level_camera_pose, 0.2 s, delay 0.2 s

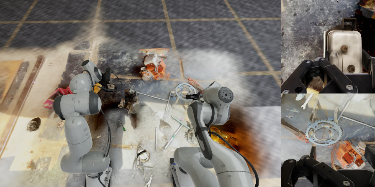R 359 845 527, -3 86 50, -100 -1 -4, 88. L -265 1123 790, 36 93 1, 5 -1 -100, 59. Camera 1253, 1 84 55, 100 -1 0
R590711382497586550400499496088 L434781447536593501505499400059

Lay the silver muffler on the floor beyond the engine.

L445788471535593501505499400019
